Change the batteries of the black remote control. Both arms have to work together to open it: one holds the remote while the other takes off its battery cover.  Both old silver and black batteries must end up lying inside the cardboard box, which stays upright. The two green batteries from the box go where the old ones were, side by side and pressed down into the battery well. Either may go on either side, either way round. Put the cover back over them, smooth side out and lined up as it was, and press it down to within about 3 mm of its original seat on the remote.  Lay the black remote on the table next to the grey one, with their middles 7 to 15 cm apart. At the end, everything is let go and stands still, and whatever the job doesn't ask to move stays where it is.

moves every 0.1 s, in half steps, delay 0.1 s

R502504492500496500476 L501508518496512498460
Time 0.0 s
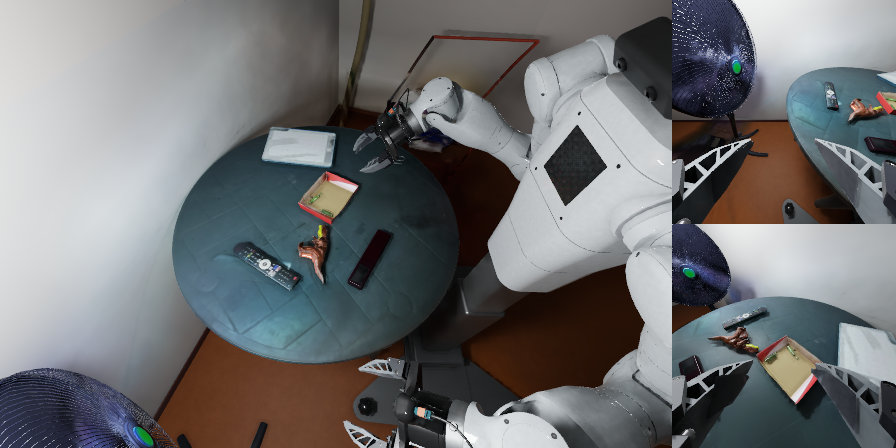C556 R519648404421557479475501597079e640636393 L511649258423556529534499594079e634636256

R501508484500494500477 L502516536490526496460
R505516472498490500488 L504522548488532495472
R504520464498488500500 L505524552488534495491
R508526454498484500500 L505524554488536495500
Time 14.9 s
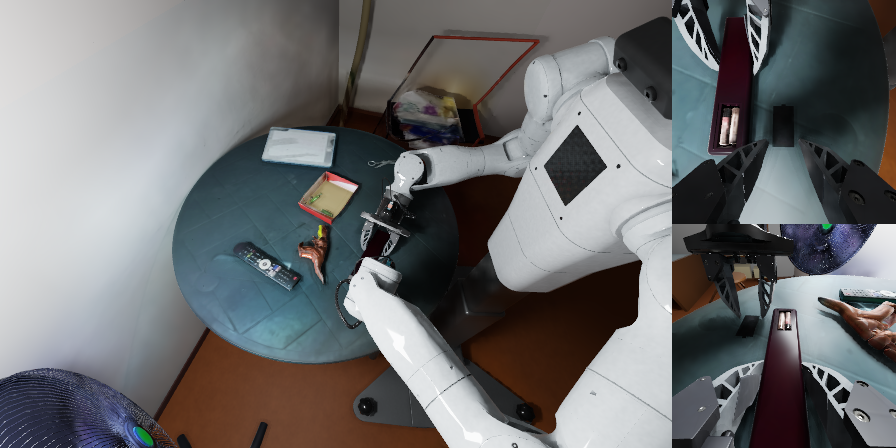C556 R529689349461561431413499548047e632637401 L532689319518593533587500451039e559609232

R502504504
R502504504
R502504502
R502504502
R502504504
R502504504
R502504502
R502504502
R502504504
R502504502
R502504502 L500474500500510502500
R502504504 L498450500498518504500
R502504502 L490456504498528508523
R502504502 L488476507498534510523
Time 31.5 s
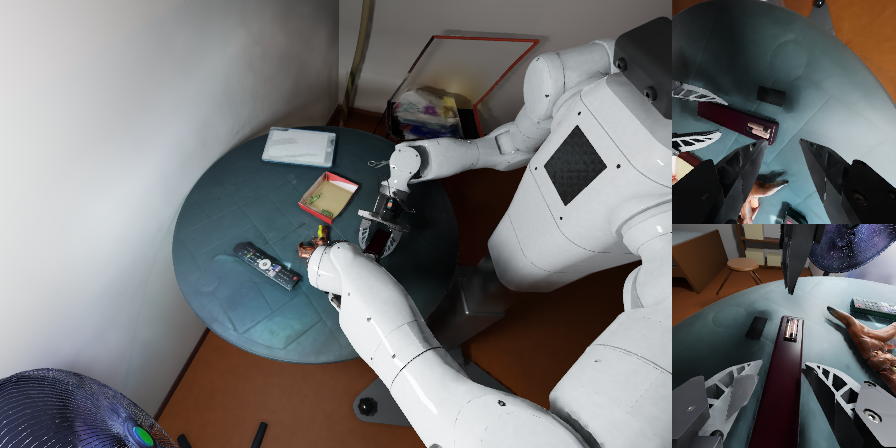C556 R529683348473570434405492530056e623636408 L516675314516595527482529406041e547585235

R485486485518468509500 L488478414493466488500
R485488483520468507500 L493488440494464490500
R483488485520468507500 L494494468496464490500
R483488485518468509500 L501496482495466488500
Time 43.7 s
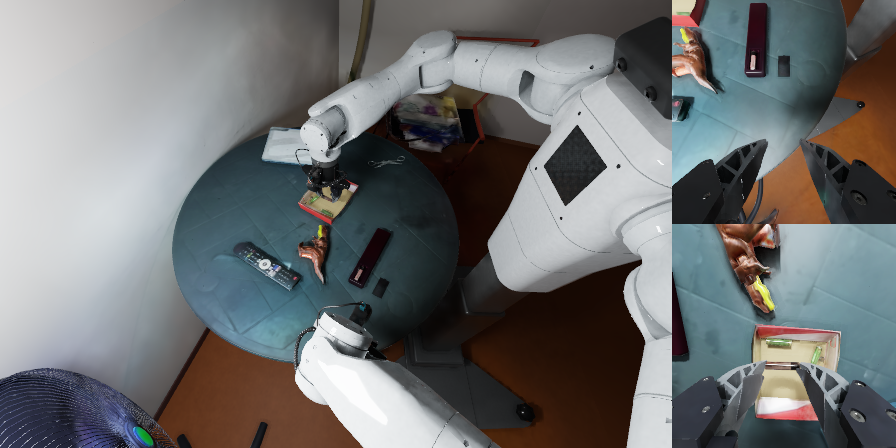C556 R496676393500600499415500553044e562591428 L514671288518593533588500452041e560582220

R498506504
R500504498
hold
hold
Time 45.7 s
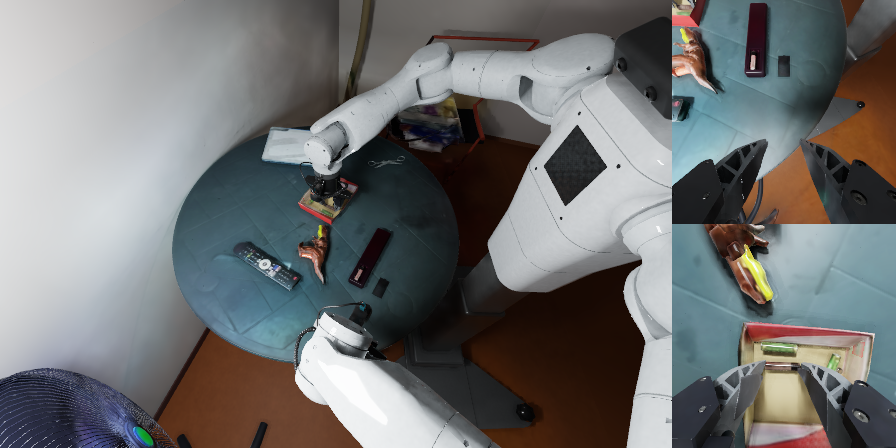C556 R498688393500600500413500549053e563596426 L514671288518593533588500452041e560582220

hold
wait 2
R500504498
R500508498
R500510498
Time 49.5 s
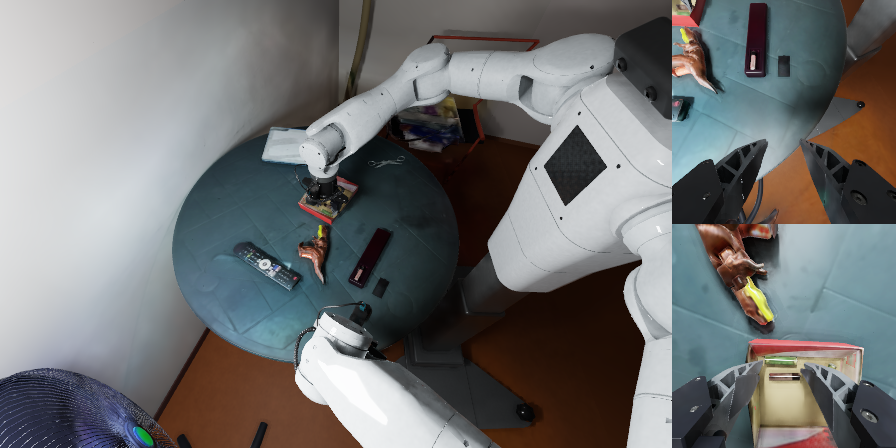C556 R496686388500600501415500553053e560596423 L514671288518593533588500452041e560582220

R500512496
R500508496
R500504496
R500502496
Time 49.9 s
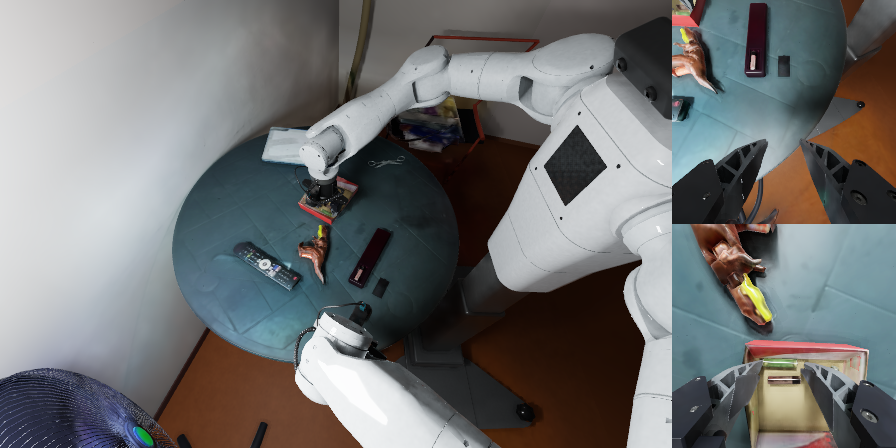C556 R496687388500600501415500553053e560596423 L514671288518593533588500452041e560582220

R500502496
R500502496
R500502498
hold
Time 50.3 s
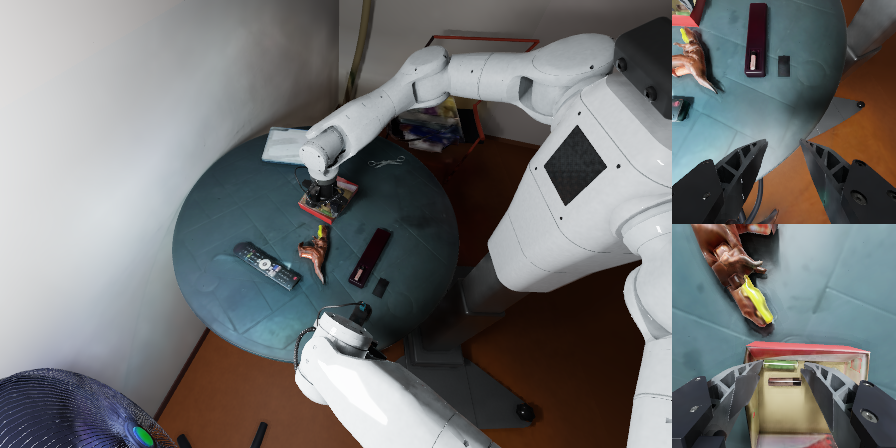C556 R495687388500600500415500553053e560597422 L514671288518593533588500452041e560582220

hold
hold
R500500500500502500481
R500500500500502500481
R502500500500500500490
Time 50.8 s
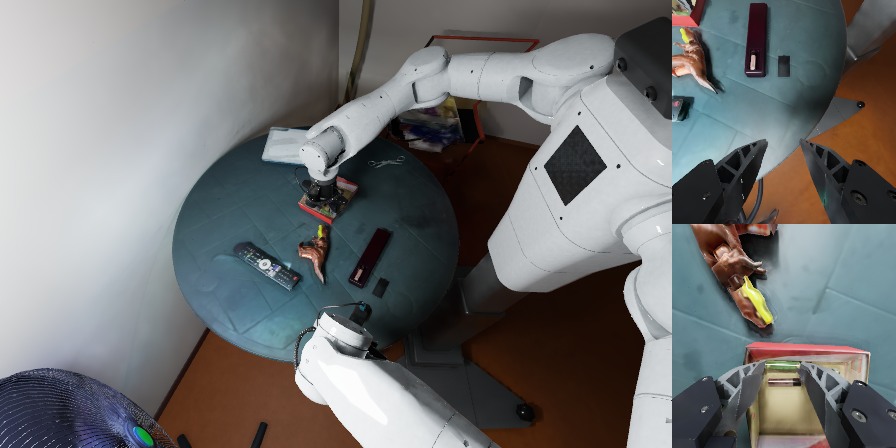C556 R495687388500600500415500553044e560596423 L514671288518593533588500452041e560582220

R502500500500500500492
R500500500500500500492
R500500500500500500492
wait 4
R500476500
R500454500
R500442492500492502490
R500442490502484504490
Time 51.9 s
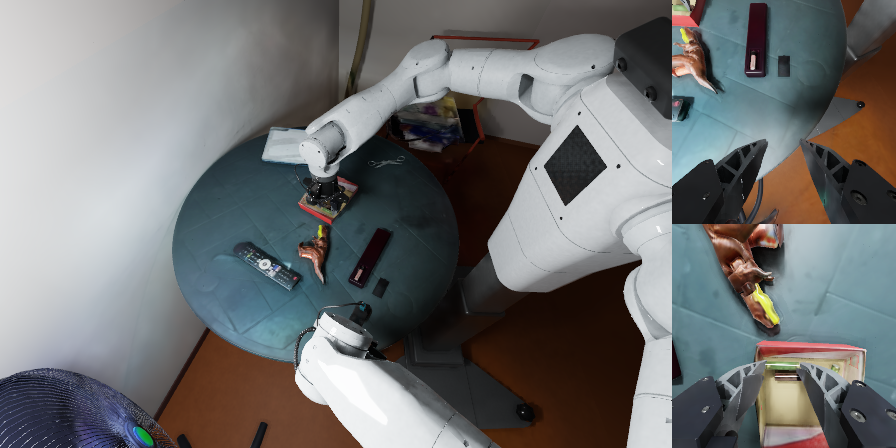C556 R496681386500600499414501552044e559592424 L514671288518593533588500452041e560582220

R509456474500474502490
R512468465500466500490
R516474461502464500490
R514474457502462502490
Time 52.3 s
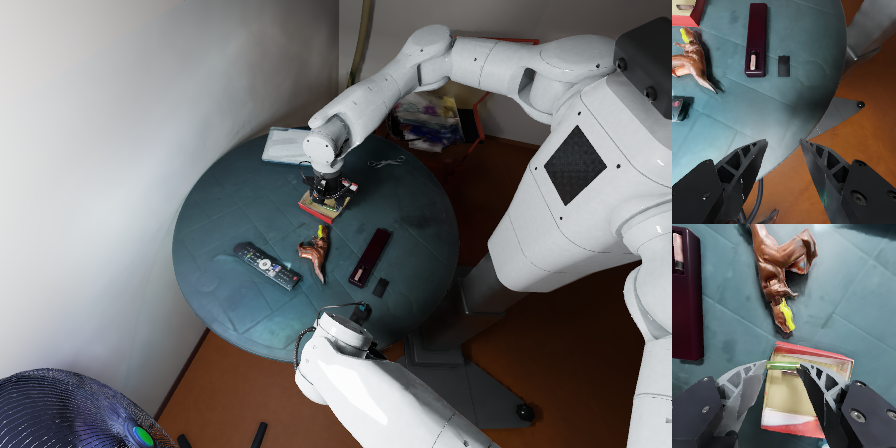C556 R499674380500600500405500532044e558585424 L514671288518593533588500452041e560582220

R516474455500462500490
R516474455500462500490e485466489
R516478457500462500490e485470489
R516480457500462502490
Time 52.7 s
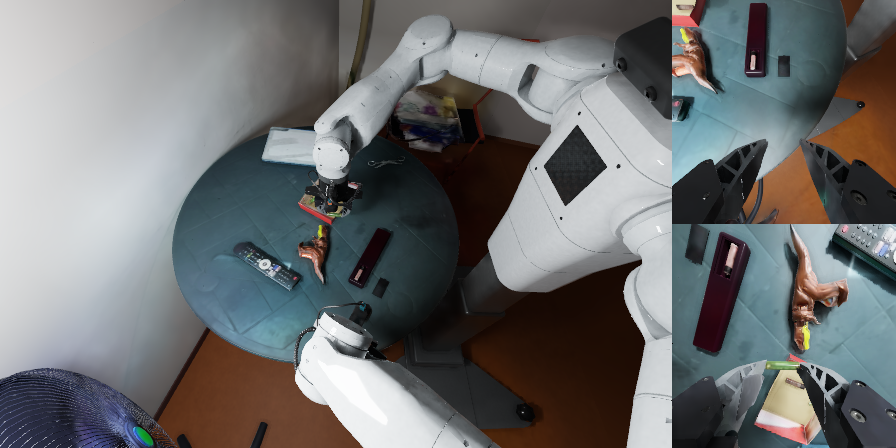C556 R503669371500600499400500505044e555581423 L514671288518593533588500452041e560582220

R516486457500464502490
R518488457502462500490
R518492457502462500490
R518496457500462500490
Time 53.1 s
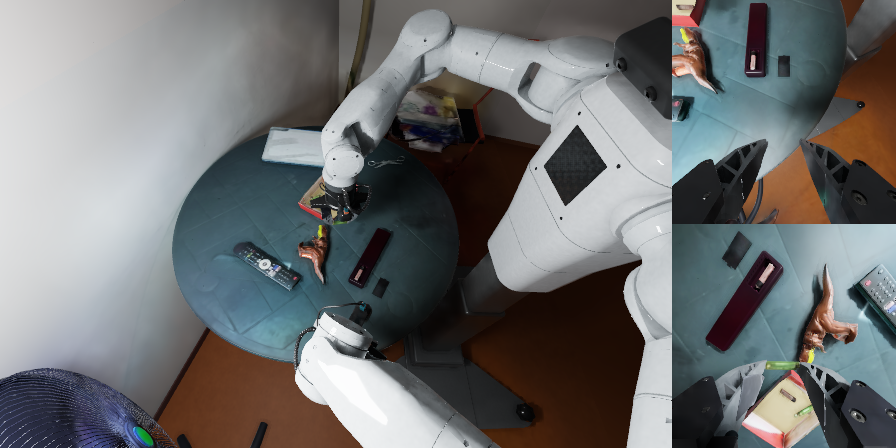C556 R506667362500600500402500478044e552578419 L514671288518593533588500452041e560582220

R518502457500462500490
R518506457502464500490
R520510457502464500490
R520512457500462500490
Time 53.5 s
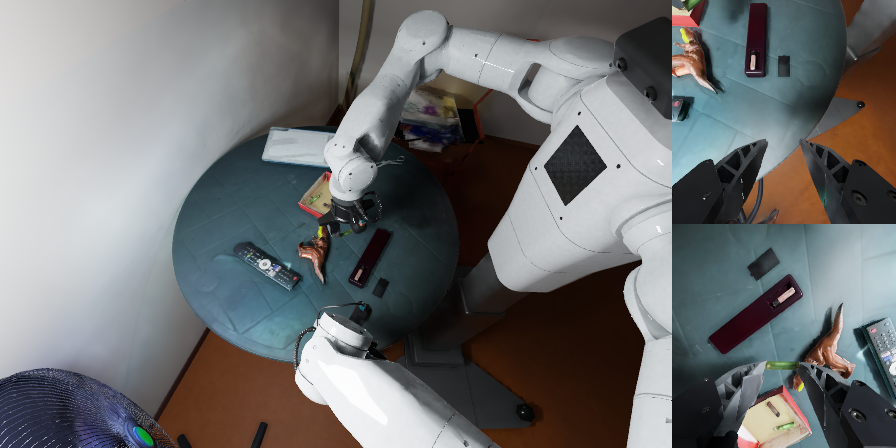C556 R510669353500600500412500453044e549577415 L514671288518593533588500452041e560582220

R518518459500462500490
R518522459502462500490
R520524457502462500490
R520524457500464500490e487520471
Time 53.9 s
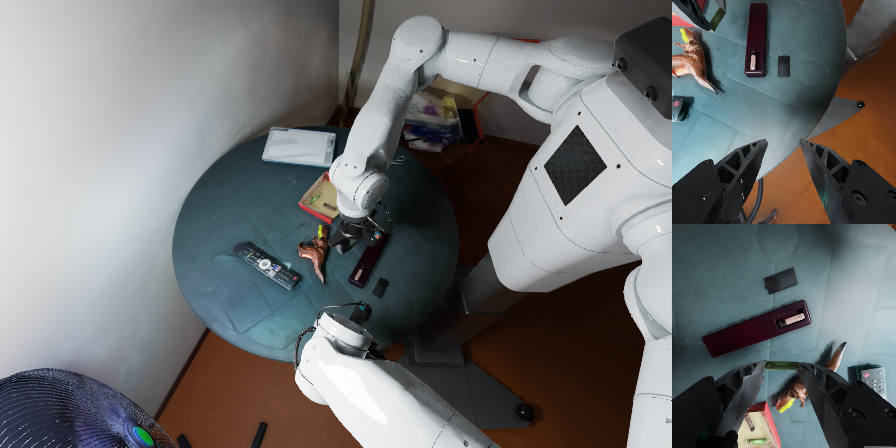C556 R514673344500600500429500430044e546578409 L514671288518593533588500452041e560582220

R518526459500464500490e489522471
R522526457500464498490
R516520467502472500490
R511516477502480500490
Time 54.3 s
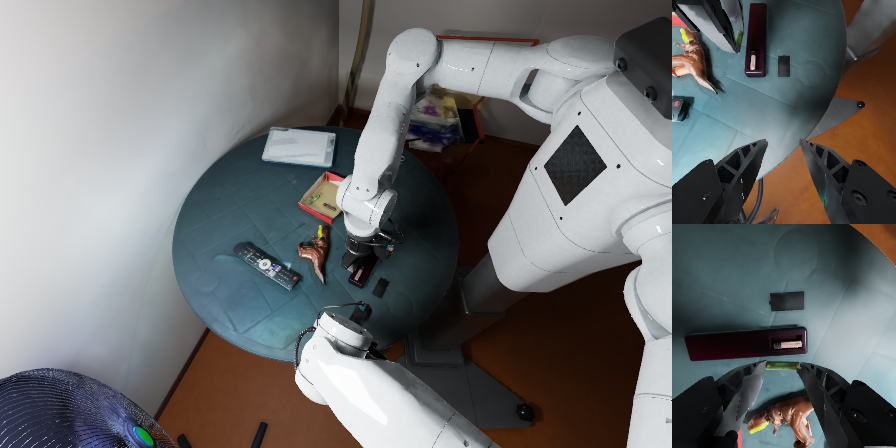C556 R517677336500600500448500415044e544581404 L514671288518593533588500452041e560582220

R503508488500488500490
R500502498
hold
hold
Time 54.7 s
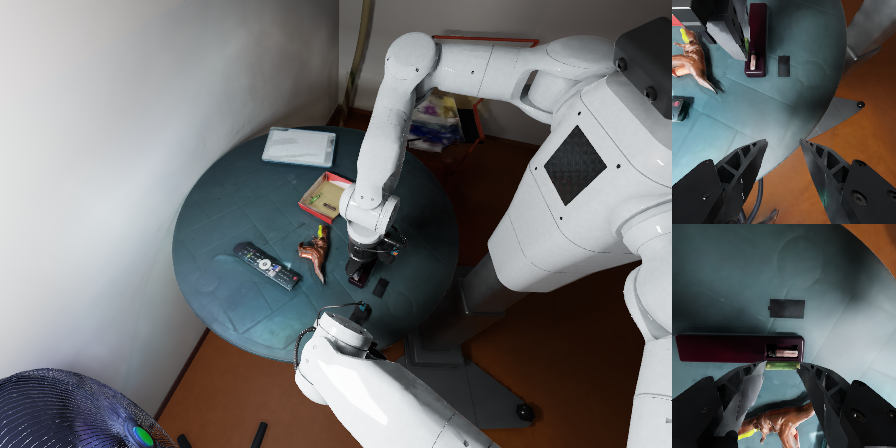C556 R518678334500600500452500412044e543582402 L514671288518593533588500452041e560582220

R508512498496500502490
R516522495490500504490
R522526497490500504490
R516516501
R510514502
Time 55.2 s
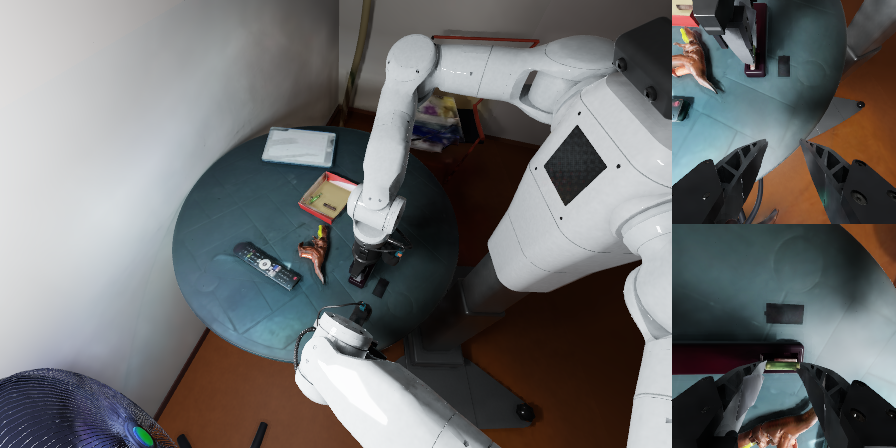C556 R521682333497600494452493412044e544584404 L514671288518593533588500452041e560582220

R504514500498500502490
R504514500
R504508502
R500508502
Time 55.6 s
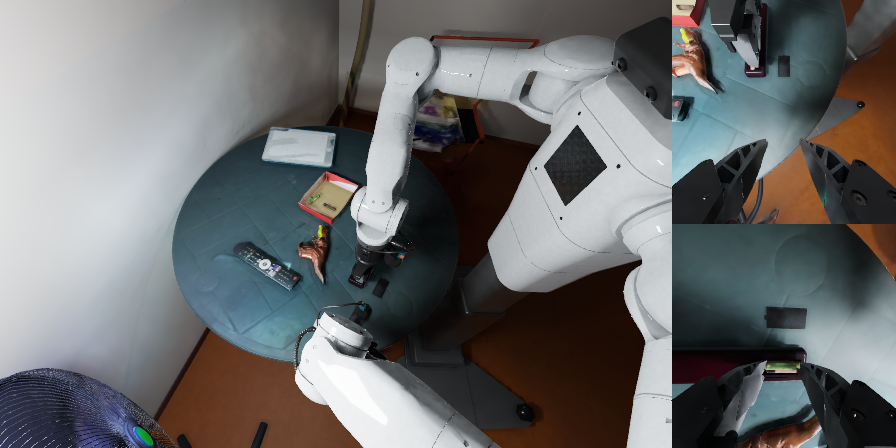C556 R522684333496600493453492412044e545585405 L514671288518593533588500452041e560582220

R500510502
R500510502
R500510502
R500512502
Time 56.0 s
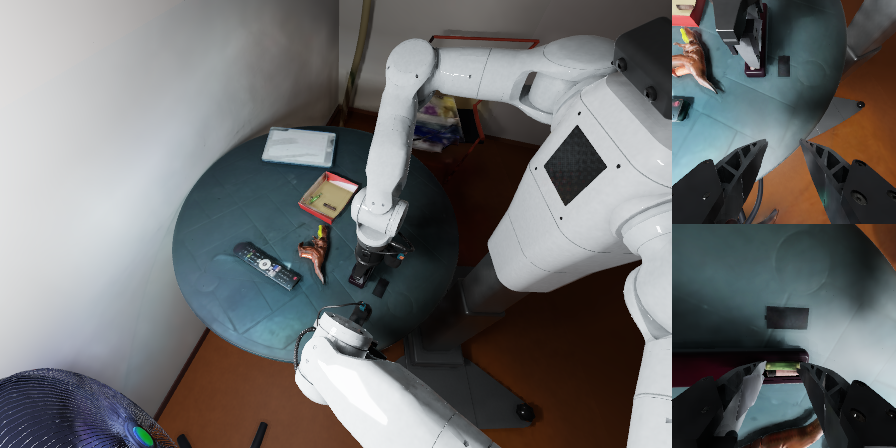C556 R521685333496600493452491413044e545586405 L514671288518593533588500452041e560582220

R500508500
R500506500
R502506502
R502506502
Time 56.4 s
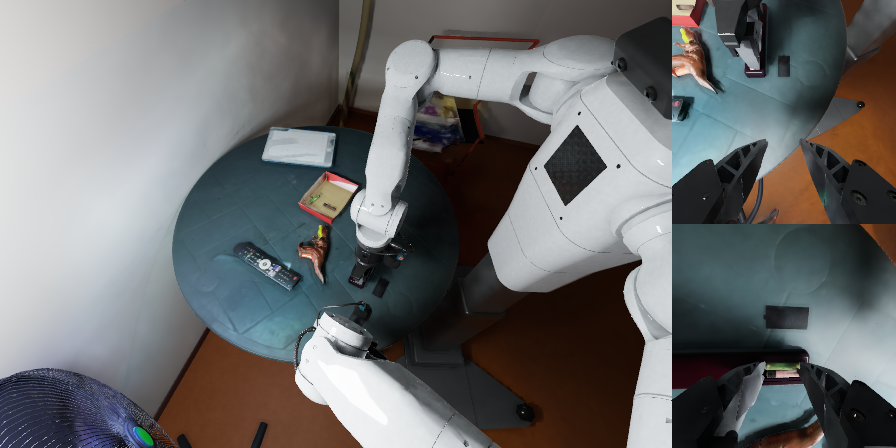C556 R521686333496600493452491413044e545586405 L514671288518593533588500452041e560582220

R502506502
R502504502
R502504502
R502506502
R502506502
R502504502498500500490
R502504502494500502490
R502502504492498504490
R504502504494500502490
R504504506498500500514
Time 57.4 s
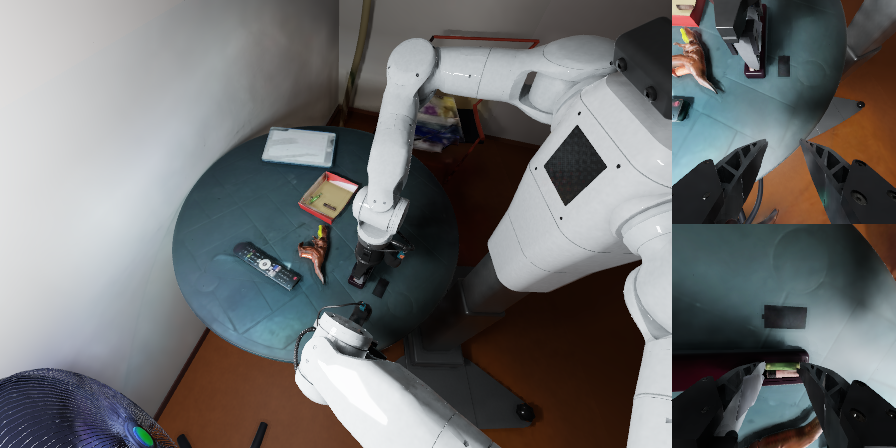C556 R521686332493599488453486413044e546586407 L514671288518593533588500452041e560582220

R504504504500500500505
R504504506
R504504508
R504504506
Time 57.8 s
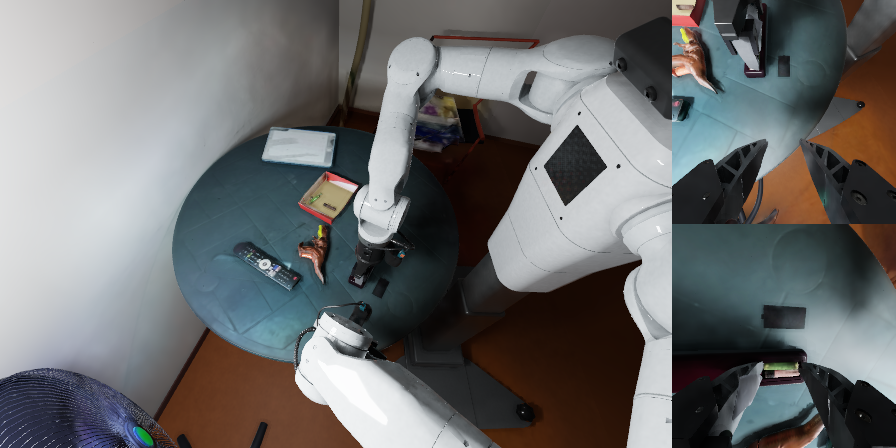C556 R521686332493599487453485413048e546586408 L514671288518593533588500452041e560582220

R502504504
R502504504
R504498504504500498500
R502492504508500496500
R500490500516500491500
R494488496521500489500
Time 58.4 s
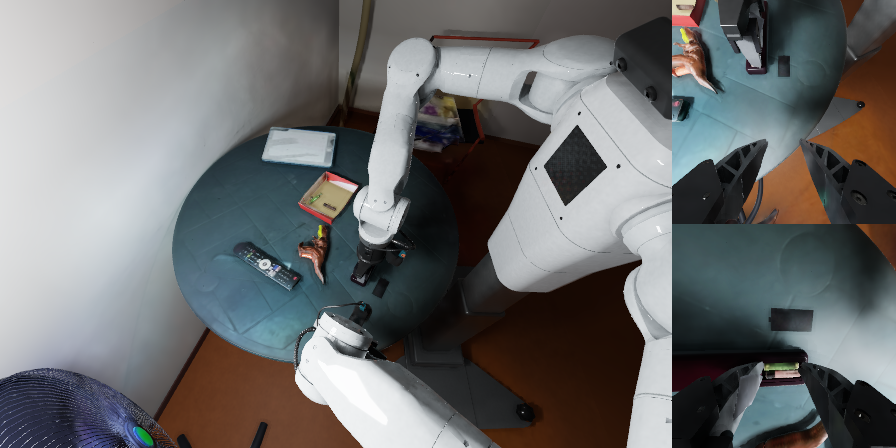C556 R523686334498600494452494412048e545586405 L514671288518593533588500452041e560582220

R492490492514500495474
R490492492502500502474
R492494496500500502486
R492494496
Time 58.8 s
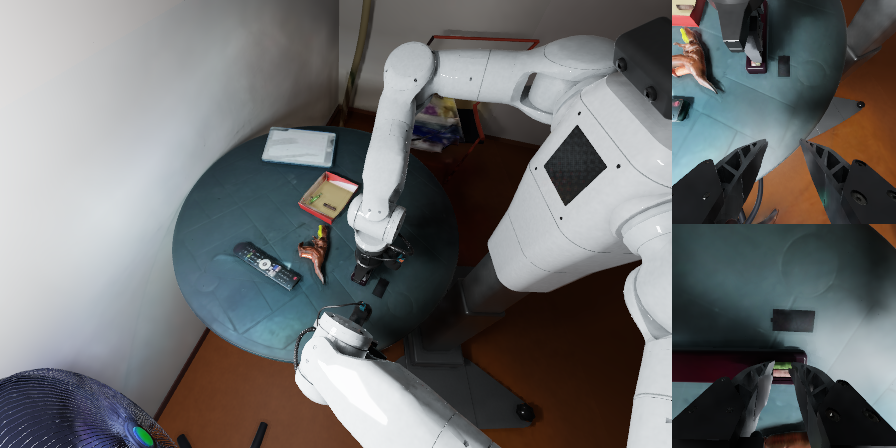C556 R523685334501600500452501412023e543585400 L514671288518593533588500452041e560582220

R492494496
R494494496
R496496496
R500500500
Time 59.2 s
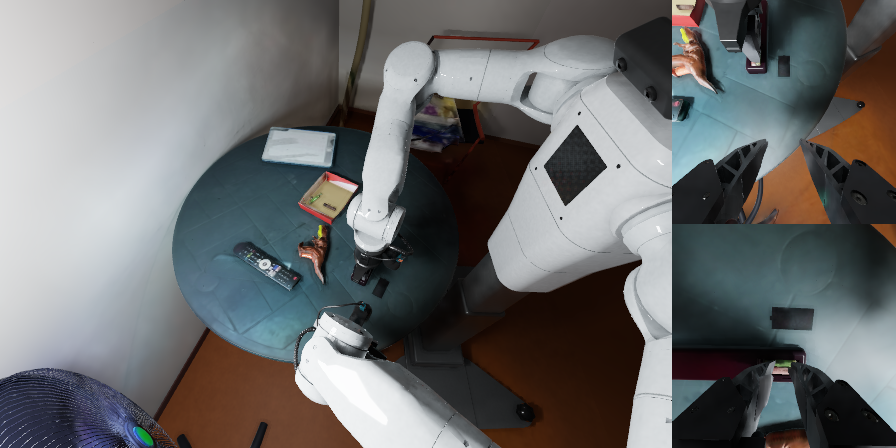C556 R522685334500600500452500412023e543585400 L514671288518593533588500452041e560582220

R500506502
R500506504
R502508502
R502510502
R502510502
R502506502
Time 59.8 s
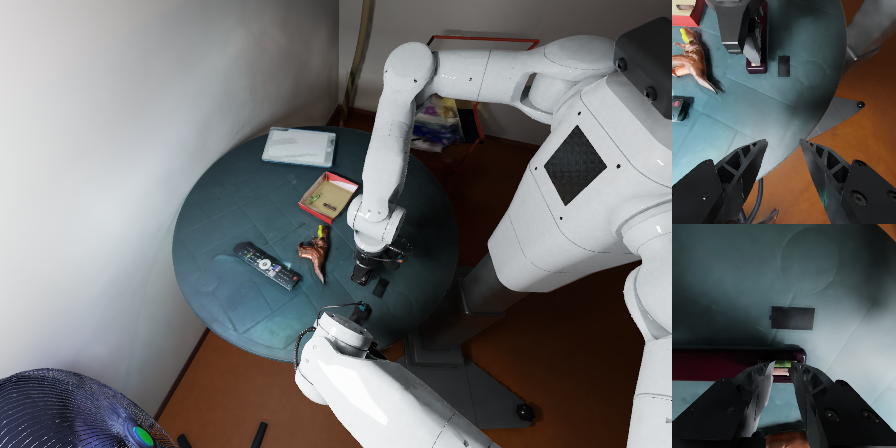C556 R522686334500600500452500412023e543585400 L514671288518593533588500452041e560582220

R502504500
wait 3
R502496500
R502488500
R500482500
R498478500
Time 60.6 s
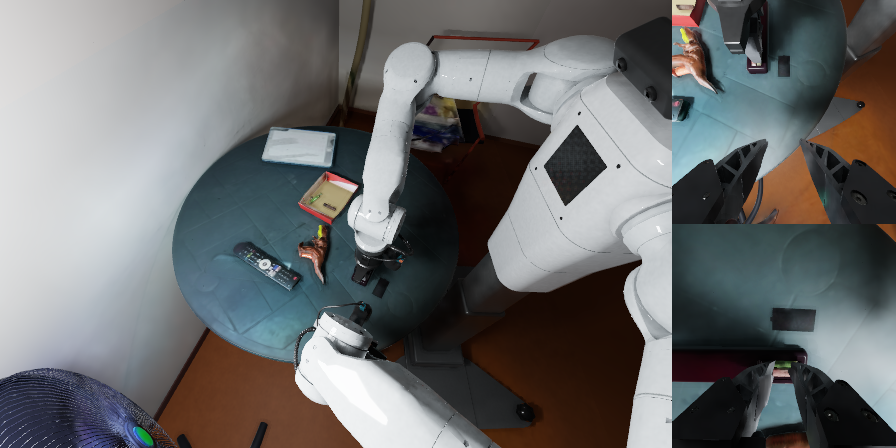C556 R523685334500600500453501412023e543585401 L514671288518593533588500452041e560582220

R494478502500500500531
R490482504500500500531
R488482507498500500518
R488482507
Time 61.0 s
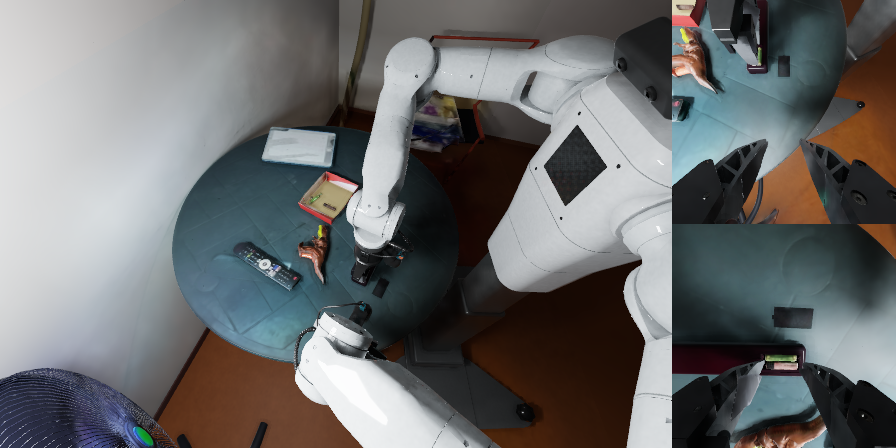C556 R522682335501600500453500412052e543583402 L514671288518593533588500452041e560582220

R488482505
R488482505
R492488502
R494494502
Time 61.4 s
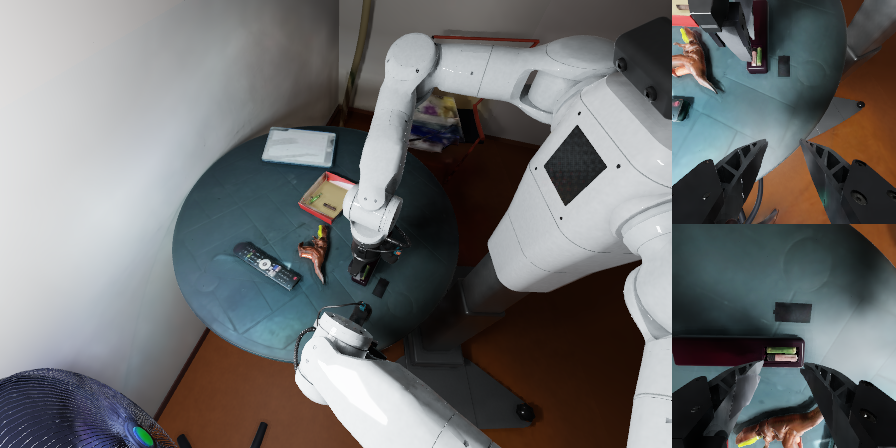C556 R520680335500600500453500412052e543582403 L514671288518593533588500452041e560582220

R498496500
R498496500
R498496500
R498496500
R498496500
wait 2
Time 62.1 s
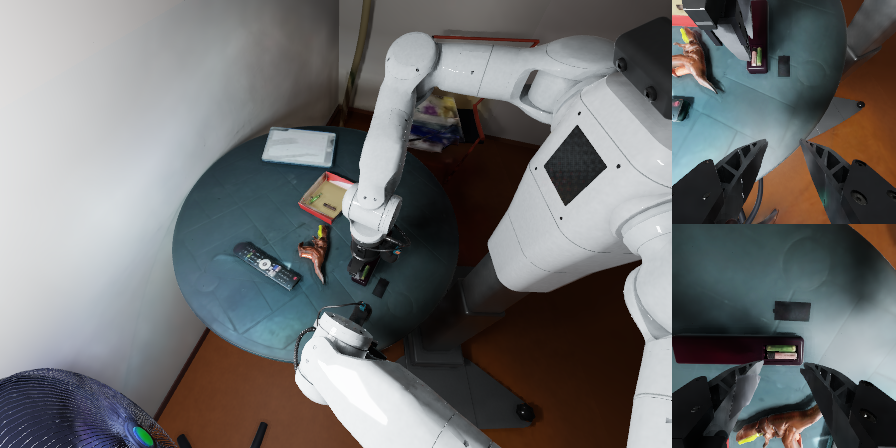C556 R520679335500600500453500412052e543582403 L514671288518593533588500452041e560582220

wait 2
R504510502
R508518502500498500500
R510522502
R512520501
R508516502
R506514500500498500500
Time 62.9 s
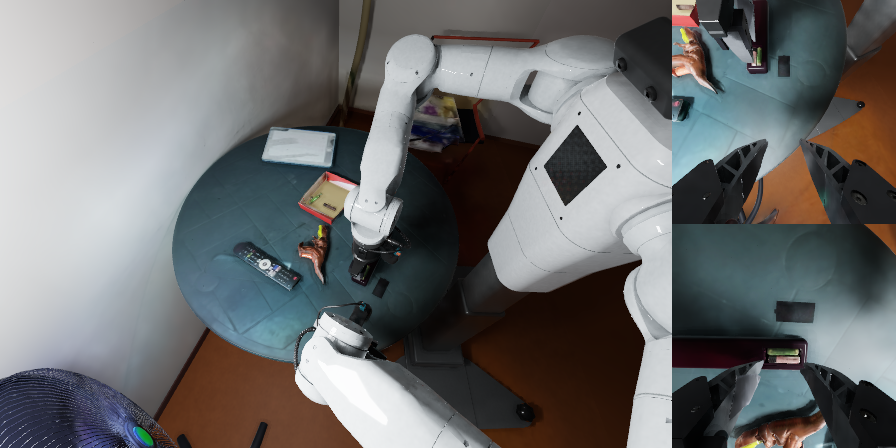C556 R521682336500600500453500412052e544583403 L514671288518593533588500452041e560582220

R506514500
R506512500
R504514498
R502514498
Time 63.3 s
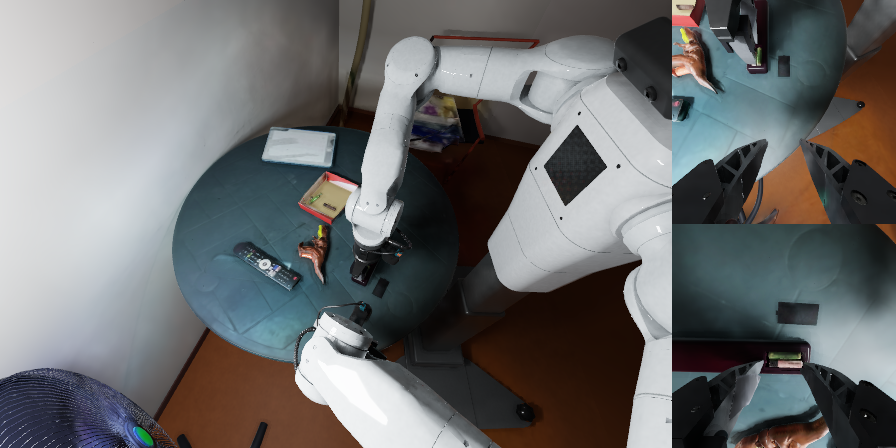C556 R521684336500600500454500411052e544584403 L514671288518593533588500452041e560582220

R502512498
R502506498
R504504498
R504504498
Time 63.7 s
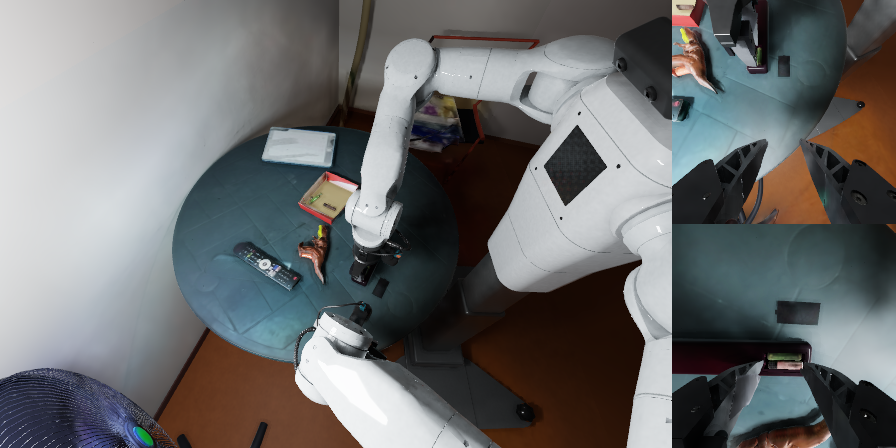C556 R521685336500600500454500411053e544585402 L514671288518593533588500452041e560582220

R502504498
R502504498
R502502498
R502502500
hold
R502504500
R502504500
R502504500
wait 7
R502500500
R502498500
R502500500500500500492
R500500500500500500492
R500500500500500500495
hold
hold
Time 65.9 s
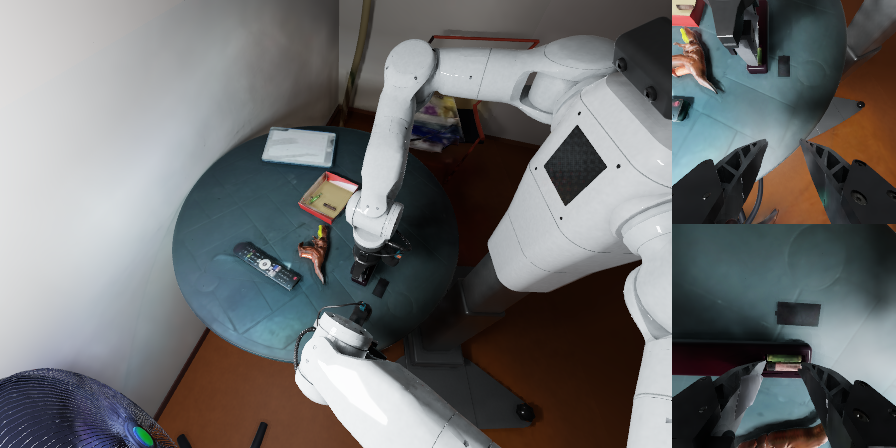C556 R521685336500600500454500411046e544585402 L514671288518593533588500452041e560582220

hold
hold
R500500500
R500502500
R500504500
R500506500
R500504502
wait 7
R500502502500500500489
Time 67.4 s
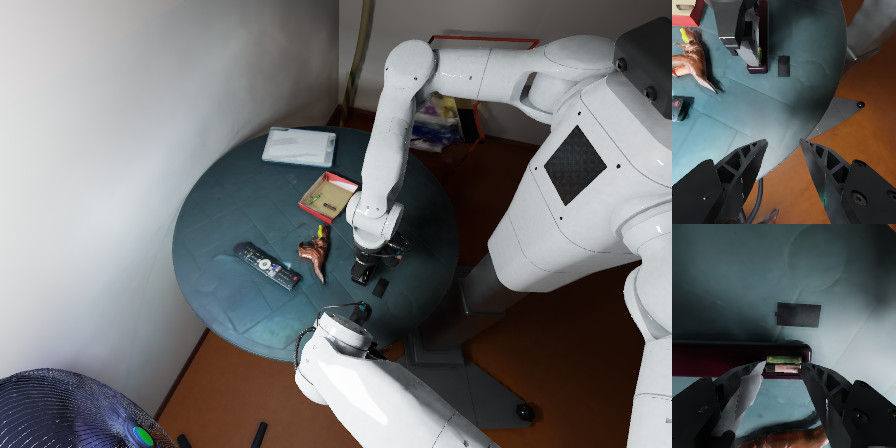C556 R522686336500600500454500411046e544585402 L514671288518593533588500452041e560582220

R500502502500500500489
R498502500500500500492
R500502500500500500492
R500502500500500500492
R500496500
R500490502
R500482502
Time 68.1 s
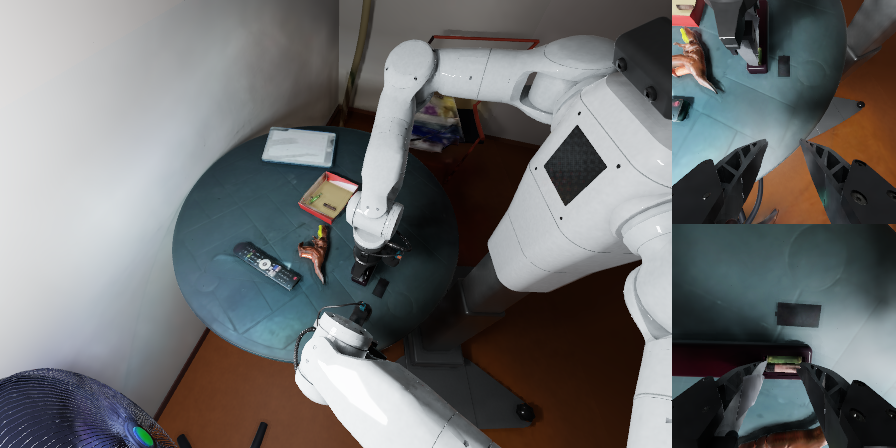C556 R522686336500600500455500411044e544585402 L514671288518593533588500452041e560582220

R498476502
R496474500
R496472500
R496482500
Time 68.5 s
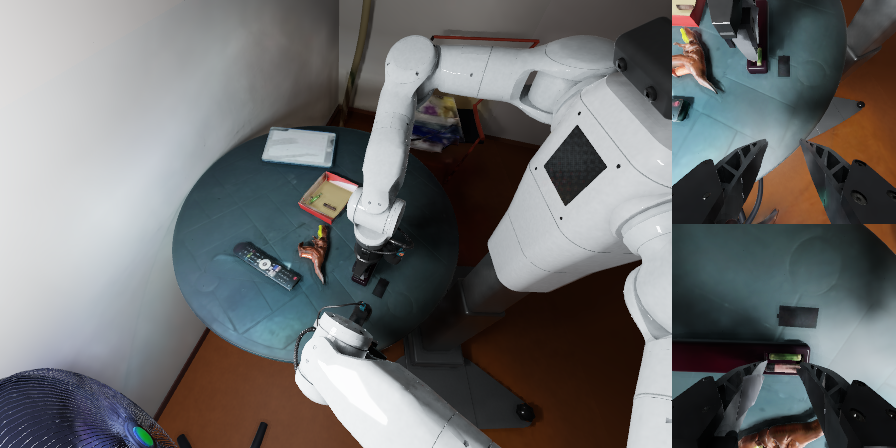C556 R522681336501600500455500411044e544583403 L514671288518593533588500452041e560582220

R496490500
R498496502
R498496502
R498496502
R498496502
R498496502
